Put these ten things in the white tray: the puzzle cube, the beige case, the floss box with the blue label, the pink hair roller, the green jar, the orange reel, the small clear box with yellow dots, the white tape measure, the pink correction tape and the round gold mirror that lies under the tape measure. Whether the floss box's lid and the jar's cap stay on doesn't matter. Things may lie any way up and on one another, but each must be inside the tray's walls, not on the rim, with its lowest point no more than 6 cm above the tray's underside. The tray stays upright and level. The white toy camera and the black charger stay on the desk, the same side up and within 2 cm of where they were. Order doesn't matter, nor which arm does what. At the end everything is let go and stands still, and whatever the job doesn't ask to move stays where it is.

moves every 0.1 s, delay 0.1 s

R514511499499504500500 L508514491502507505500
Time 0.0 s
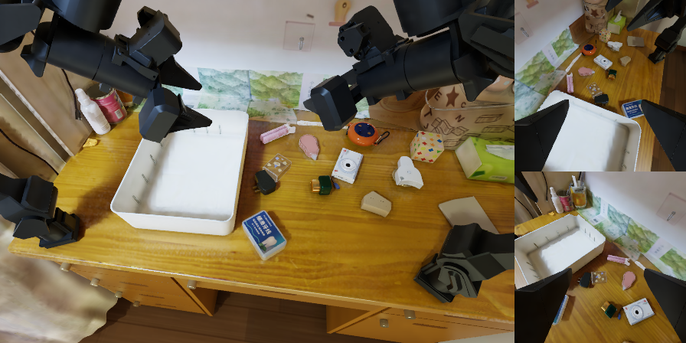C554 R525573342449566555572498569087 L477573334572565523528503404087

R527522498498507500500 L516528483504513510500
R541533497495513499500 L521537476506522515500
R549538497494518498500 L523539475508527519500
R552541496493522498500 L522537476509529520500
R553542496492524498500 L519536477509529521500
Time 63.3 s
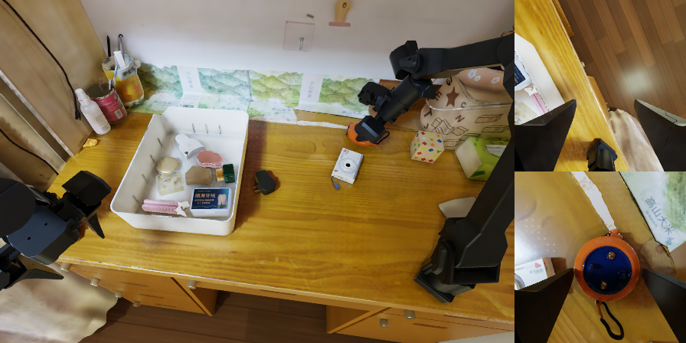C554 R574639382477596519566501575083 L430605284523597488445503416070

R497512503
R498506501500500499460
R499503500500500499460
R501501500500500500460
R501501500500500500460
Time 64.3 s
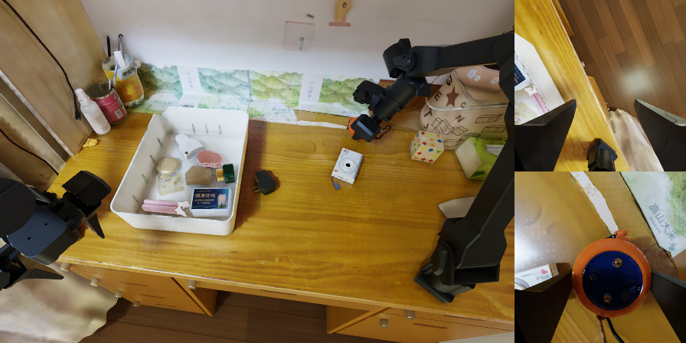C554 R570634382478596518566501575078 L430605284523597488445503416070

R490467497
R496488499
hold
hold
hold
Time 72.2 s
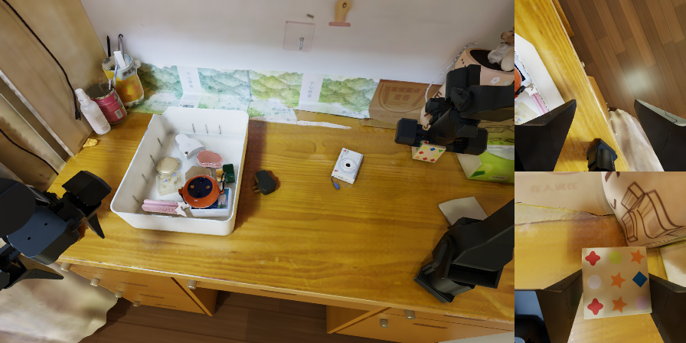C554 R611634368520590538595491471054 L430605284523597488445503416070

R488457498
R492473499
R498491499
hold
hold
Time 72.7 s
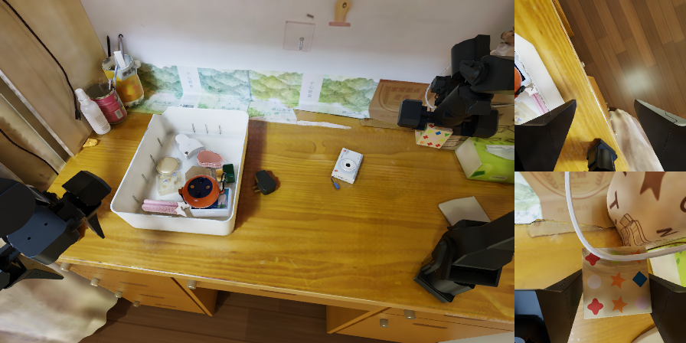C554 R608623368520590538595491471054 L430605284523597488445503416070

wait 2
R484498501500497500490
R468496502500494500490
R449492503500489499490
R439490503501486499490
R432488503501482498490
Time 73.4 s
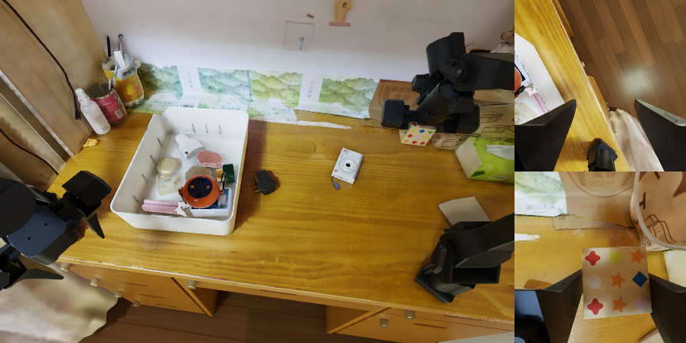C554 R590621369516590540598489485054 L430605284523597488445503416070

R430488503501479498490
R430488503501477497490
R429488503501475497490
R430488503502474497490
R430487502502474497490
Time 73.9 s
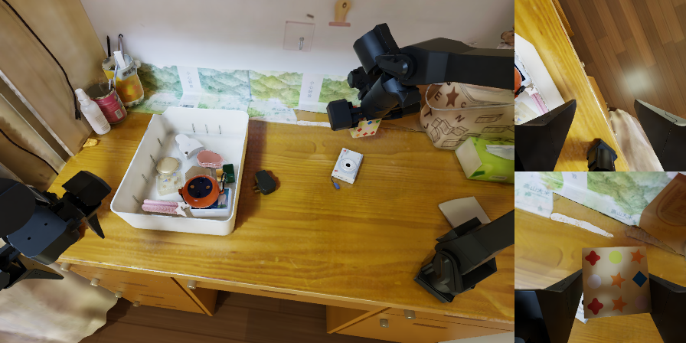C554 R555615371503589546596485524054 L430605284523597488445503416070

R429487502501473497490
R429487503501472497490
R430487502502472497490
R430487502502472497490
R430486502502473497490
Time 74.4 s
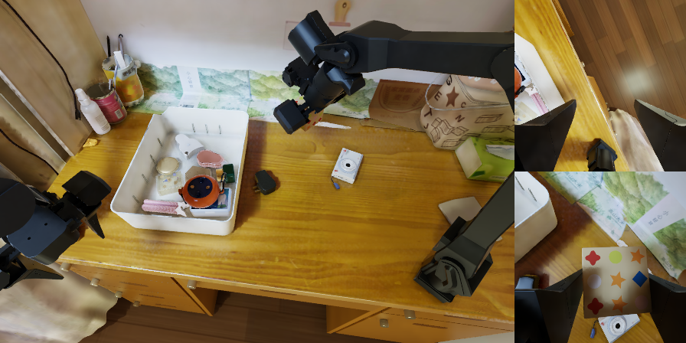C554 R520610372485588545573479565054 L430605284523597488445503416070

R430486501502474497490
R430486501502476497490
R430486502502477497490
R433498502502477498490
R435512501503477499490
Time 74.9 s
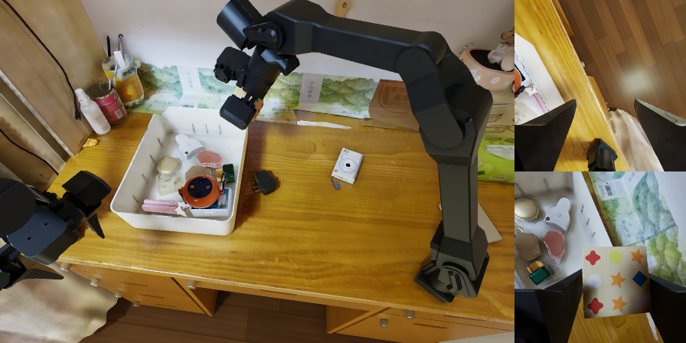C554 R485605373471588537539475589054 L430605284523597488445503416070

R458537502502486499490
R478554501500493498490
R492554501
R497547502
R499533501
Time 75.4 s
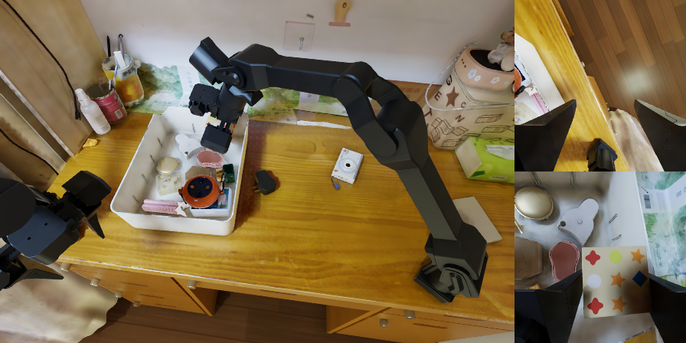C554 R474627373469589533525474593054 L430605284523597488445503416070

R499524501
R500513500500500500518
R499504499500500500518
R499499499500500500517
R499499500
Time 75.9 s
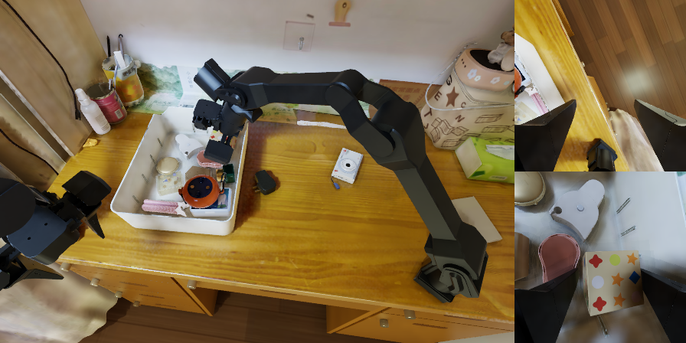C554 R474635374468589533525474593071 L430605284523597488445503416070

hold
hold
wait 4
R505483496
R509466492
R522456482497505504500
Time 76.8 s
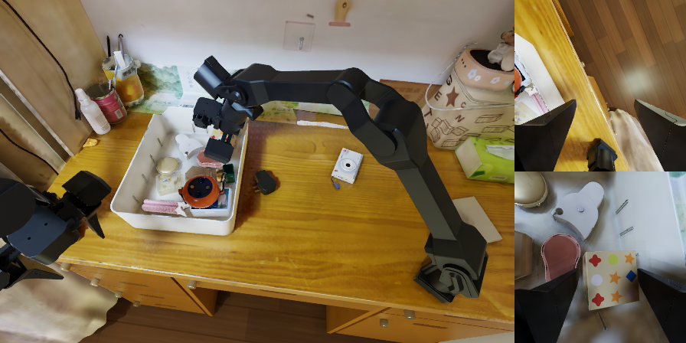C554 R475629372468589533525474593069 L430605284523597488445503416070

R532455473495509508500
R543467465493514511500
R549477462492516513500
R551483461492516514500
R550484462492516513500
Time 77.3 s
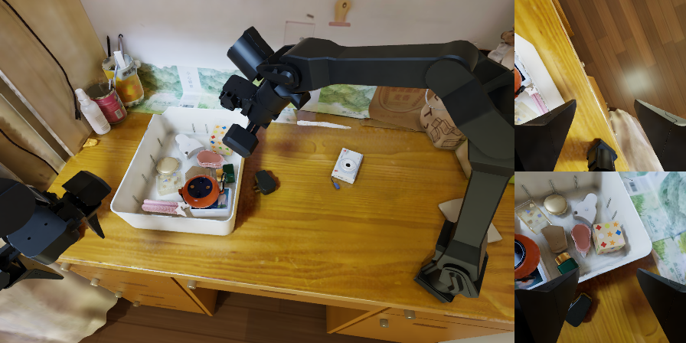C554 R495611356460586533550491586069 L430605284523597488445503416070

R540487470494511509500
R531490477497507506500
R516495488499503503500
R505499496
hold
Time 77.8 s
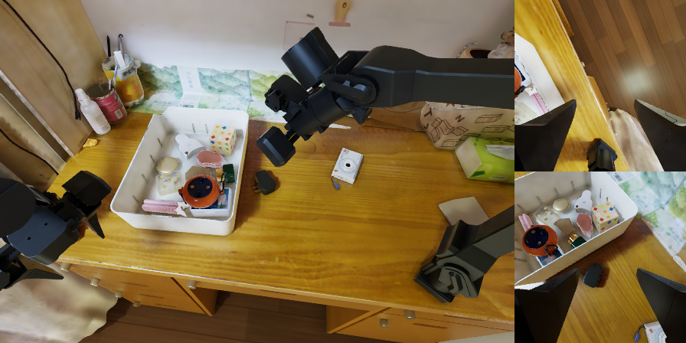C554 R508606347456583534561500580069 L430605284523597488445503416070

hold
hold
hold
hold
hold
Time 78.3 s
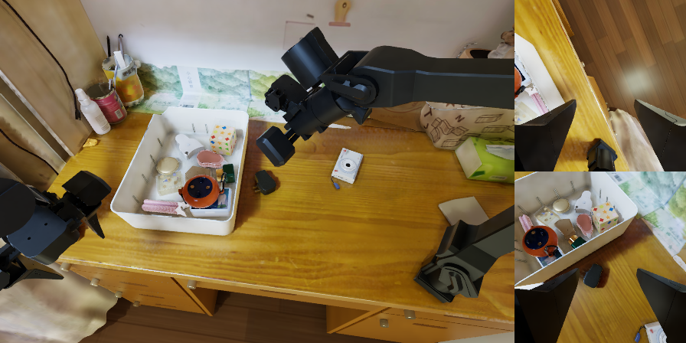C554 R508606347455583534561500579069 L430605284523597488445503416070

hold
hold
hold
hold
hold
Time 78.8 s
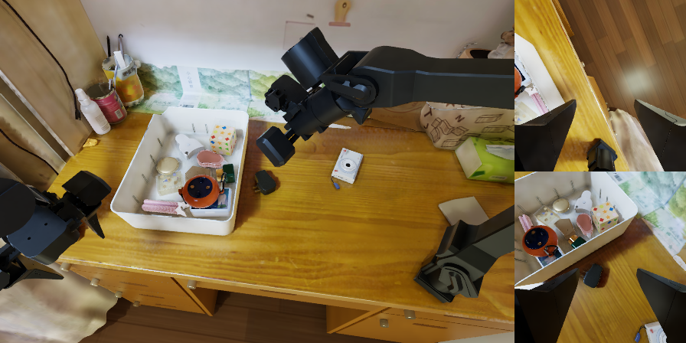C554 R508606347456583534561500579069 L430605284523597488445503416070

hold
hold
hold
hold
hold
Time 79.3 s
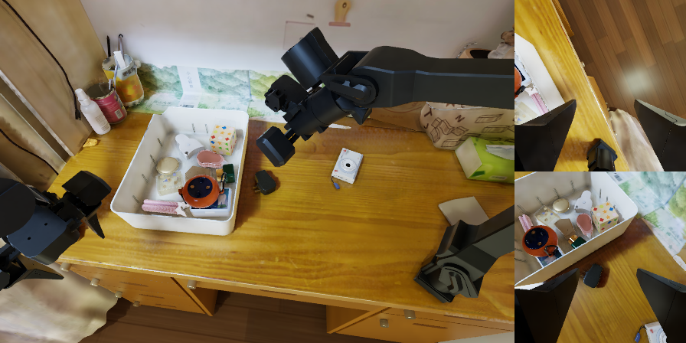C554 R508606347456583534561500579069 L430605284523597488445503416070

done
